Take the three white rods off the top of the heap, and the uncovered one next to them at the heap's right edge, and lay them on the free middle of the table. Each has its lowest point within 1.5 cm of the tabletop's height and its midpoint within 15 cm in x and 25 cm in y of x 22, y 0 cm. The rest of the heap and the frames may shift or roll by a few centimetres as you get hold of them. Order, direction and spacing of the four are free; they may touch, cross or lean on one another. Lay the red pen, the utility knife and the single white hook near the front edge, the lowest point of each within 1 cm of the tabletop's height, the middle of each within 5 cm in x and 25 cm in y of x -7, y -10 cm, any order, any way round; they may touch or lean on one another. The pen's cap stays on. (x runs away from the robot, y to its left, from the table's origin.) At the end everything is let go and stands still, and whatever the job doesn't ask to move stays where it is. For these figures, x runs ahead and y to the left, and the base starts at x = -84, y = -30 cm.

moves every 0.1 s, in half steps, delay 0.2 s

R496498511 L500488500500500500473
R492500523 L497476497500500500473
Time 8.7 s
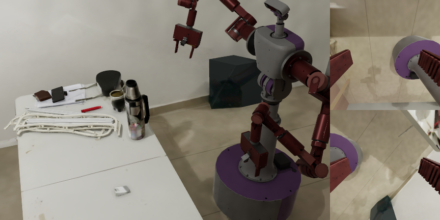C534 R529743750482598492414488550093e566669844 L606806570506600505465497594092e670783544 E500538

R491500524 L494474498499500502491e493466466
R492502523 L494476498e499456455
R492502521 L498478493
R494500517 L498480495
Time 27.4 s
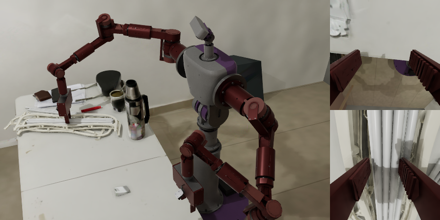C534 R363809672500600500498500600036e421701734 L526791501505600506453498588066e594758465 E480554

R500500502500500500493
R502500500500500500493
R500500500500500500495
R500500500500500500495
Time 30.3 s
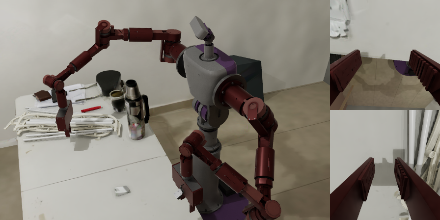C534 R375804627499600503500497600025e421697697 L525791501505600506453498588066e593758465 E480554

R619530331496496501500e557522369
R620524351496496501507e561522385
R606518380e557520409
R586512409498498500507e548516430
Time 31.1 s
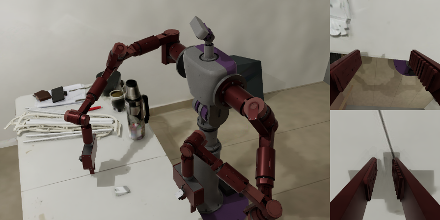C534 R414813572500600500498500600020e439705654 L526791501505600506453498588066e595758465 E480554

hold
R500502500500500500507
hold
R500500500500500498507
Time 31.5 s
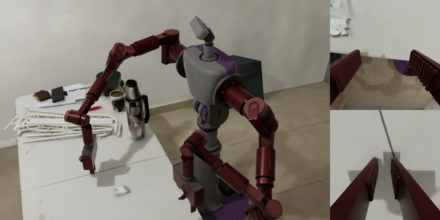C534 R414813572500600499497500600016e439705654 L526791501505600506453498588066e595758465 E480554

hold
R500498500500500500507
hold
R500500500500500500507
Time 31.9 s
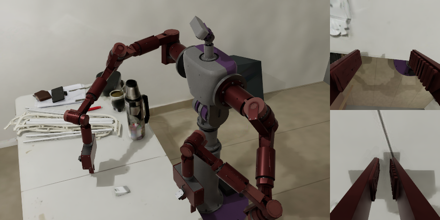C534 R414813572499600500497500600013e439705654 L526791501505600506453498588066e595758465 E480554

hold
R500500500500500500507
hold
R500500500500500500507
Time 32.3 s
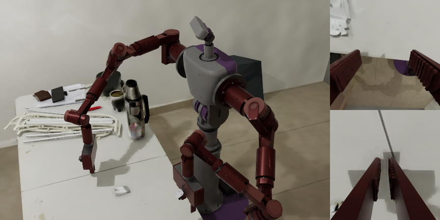C534 R414813572500600500497500600009e439706654 L526791501505600506453498588066e595758465 E480554

hold
R500500500500500500507
hold
R500500500500500500507
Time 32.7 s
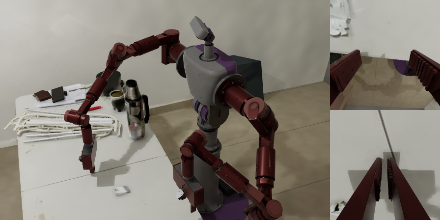C534 R414813572500600500497500600006e439706654 L526791501505600506453498588066e595758465 E480554

hold
R500500500500500500507
hold
R500500500500500500507
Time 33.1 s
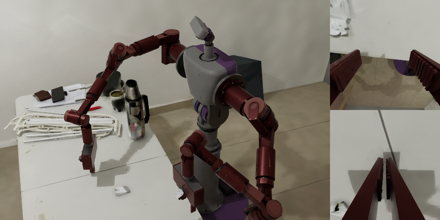C534 R414813572500600500497500600003e439706654 L526791501505600506453498588066e595758465 E480554

hold
R500500500500500500507
hold
R500500500500500500520
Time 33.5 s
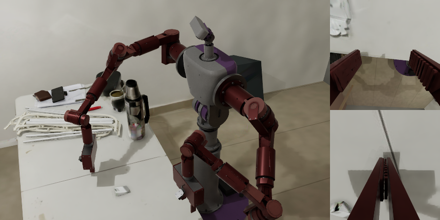C534 R414813572500600500497500600000e439706654 L526791501505600506453498588066e595758465 E480554

R500502502500500500520
R500500500500500500506
R500500500
hold
hold
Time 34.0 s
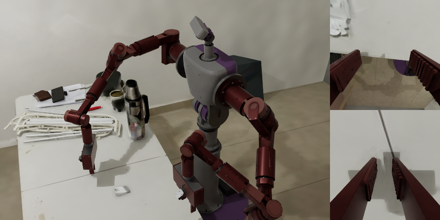C534 R414813572500600500497500600020e439706654 L526791501505600506453498588066e595758465 E480554

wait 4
R482498515e493498509
R435494555502500498500e472494536
R381488608e449492573
R347484655502502498500e433486607
R338478690503502494500e434484628
R345476711501502494500e442484641
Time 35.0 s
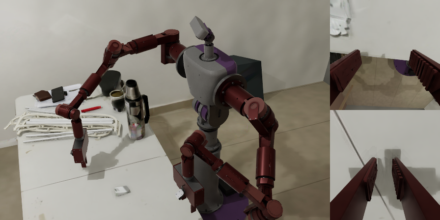C534 R398812588501600501496499600020e432704665 L526791501505600506453498588066e595758465 E480554

R369476715499502494500e454482645
R397478703497502493500e468484635
R429484661497502495500e482488608
R463490600e492494566
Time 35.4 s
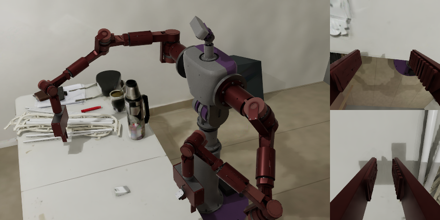C534 R367807632505600501496499600020e421701692 L526791501505600506453498588066e595758465 E480554

R486496540e498498526
R497498508
hold
hold
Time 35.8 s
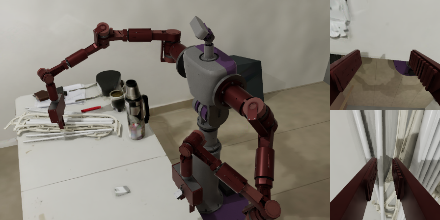C534 R360806652507600500498500600020e419700707 L525791501505600506454498589066e593758465 E480554

hold
R499512496
R499524492
R497526490
R499528492500500502500
R499524492
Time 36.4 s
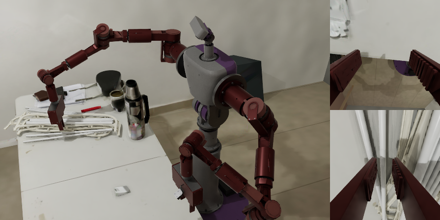C534 R359808650507600500497500600020e419701706 L525791501505600506453498588066e593758465 E480554

R501520496
R502518498
R500516500
R502516500
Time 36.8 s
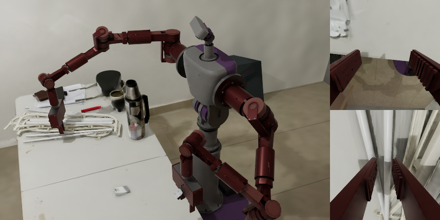C534 R359812649506600499497501600020e419704704 L525791501505600506453498588066e594758465 E480554

R502516500
R500516500
R500508500502498500491
R500504500502500502491
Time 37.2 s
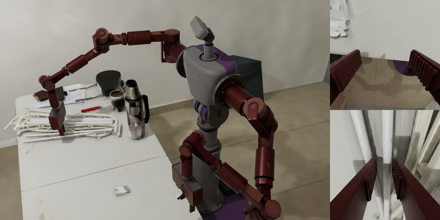C534 R359815649506600499498501600020e419705704 L525791501505600506453498588066e594758465 E480554

R502502500500500500489
R500500500500500500490
R500502500500500500491
R502502500500500500495
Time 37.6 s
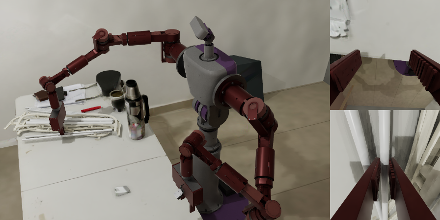C534 R360816649505600500496500600010e419706703 L525791501505600506453498588066e594758465 E480554

R500500500500500500495
R500488500500500500495
R500476498
R500484500
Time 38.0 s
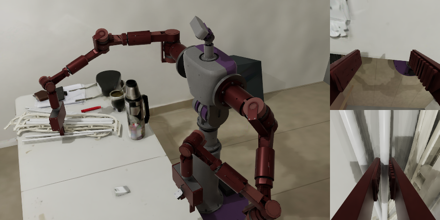C534 R360816649505600500496500600010e419705704 L525791501505600506453498588066e594758465 E480554

R498482500
R500476500
R500472498
R500480500
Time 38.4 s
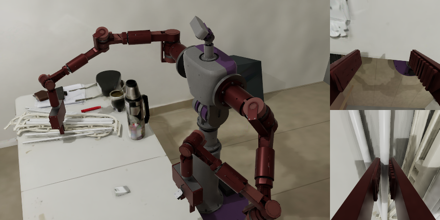C534 R360813649505600500497500600010e419703704 L525791501505600506453498588066e594758465 E480554

R500480500
R500474500
R500472500
R500472500
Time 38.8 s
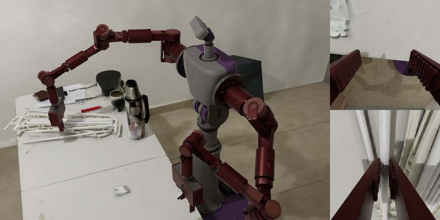C534 R360808649505600500497500600010e419700705 L525791501505600506453498588066e594758465 E480554

R500472498
R500480498
R500490500
hold
